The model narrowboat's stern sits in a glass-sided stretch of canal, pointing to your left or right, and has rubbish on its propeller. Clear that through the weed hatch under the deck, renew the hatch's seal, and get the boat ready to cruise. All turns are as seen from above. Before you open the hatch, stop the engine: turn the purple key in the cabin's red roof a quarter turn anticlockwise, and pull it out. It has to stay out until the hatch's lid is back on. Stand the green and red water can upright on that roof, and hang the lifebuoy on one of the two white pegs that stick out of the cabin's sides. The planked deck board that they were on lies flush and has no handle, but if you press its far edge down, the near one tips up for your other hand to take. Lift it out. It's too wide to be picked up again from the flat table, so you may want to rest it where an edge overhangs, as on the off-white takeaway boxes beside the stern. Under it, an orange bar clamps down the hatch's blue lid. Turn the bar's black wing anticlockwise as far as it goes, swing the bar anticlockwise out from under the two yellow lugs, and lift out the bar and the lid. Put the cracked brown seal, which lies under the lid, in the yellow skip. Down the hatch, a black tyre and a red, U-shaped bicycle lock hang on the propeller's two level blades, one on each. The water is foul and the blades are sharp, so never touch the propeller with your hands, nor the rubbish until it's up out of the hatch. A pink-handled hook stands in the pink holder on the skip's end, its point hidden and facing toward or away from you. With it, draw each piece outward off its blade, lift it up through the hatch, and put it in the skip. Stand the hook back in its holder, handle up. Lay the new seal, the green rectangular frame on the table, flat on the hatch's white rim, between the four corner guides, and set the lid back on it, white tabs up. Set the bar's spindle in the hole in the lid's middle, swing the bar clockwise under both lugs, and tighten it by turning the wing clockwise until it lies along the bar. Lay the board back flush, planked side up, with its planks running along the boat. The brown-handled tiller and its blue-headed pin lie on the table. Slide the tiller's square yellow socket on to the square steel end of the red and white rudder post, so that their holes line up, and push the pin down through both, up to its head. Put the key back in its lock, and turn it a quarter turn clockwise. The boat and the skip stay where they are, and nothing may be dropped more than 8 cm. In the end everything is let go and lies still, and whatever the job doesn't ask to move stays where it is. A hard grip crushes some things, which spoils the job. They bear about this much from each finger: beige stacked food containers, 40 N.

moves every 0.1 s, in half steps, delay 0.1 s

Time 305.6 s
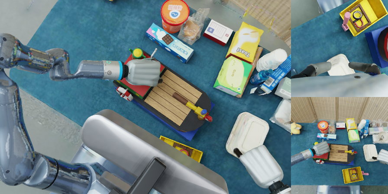C580 R578711232485598490444500583035e574658138 L500717305502600505597499474029e426620293

L496506493508532498490
L496506493510534497490
L496506493510534497490
L495506496510534497490
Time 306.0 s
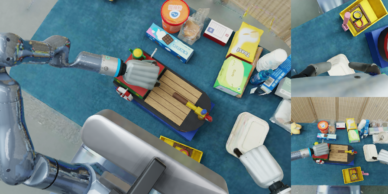C580 R578711232485598490444500583035e574658138 L500717305508599511587498450029e427624295

L495506496510536497490
L499504498510536497490
L500502500511536496490
L500502500508522498490
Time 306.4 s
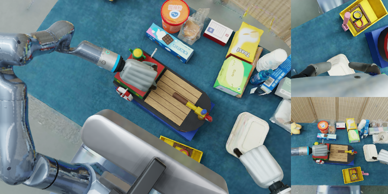C580 R578711232485598490444500583035e574658138 L500717305514598514573499432029e429628296

L499502498503506501490
L499502498500496500504
L499502498500490500500
L499500498500488500514
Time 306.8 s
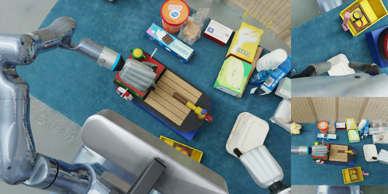C580 R578711232485598490444500583035e574658138 L500717305515598515574500433029e429629296

L497498499501488502512
L498498501501488502519
L502496503500486500519
L504496502500492500511
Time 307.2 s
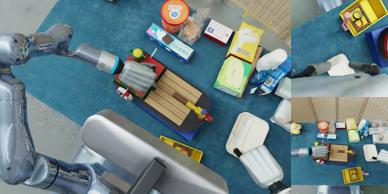C580 R578711232485598490444500583035e574658138 L500718304512598517579500439044e428626296

L502498503500498500505
hold
hold
hold
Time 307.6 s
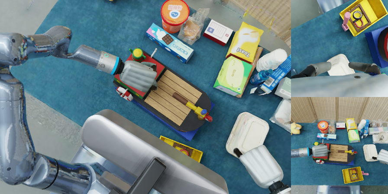C580 R578711232485598490444500583035e574658138 L500717305512598517580500440045e427624295

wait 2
L500472500
L498446501
L487420513
L472410519
L468418521
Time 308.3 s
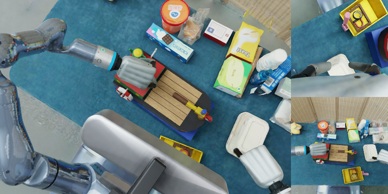C580 R578711232485598490444500583035e574658138 L497703306512598515580500440045e424617291

L472434519
L484466512
L494490506
hold
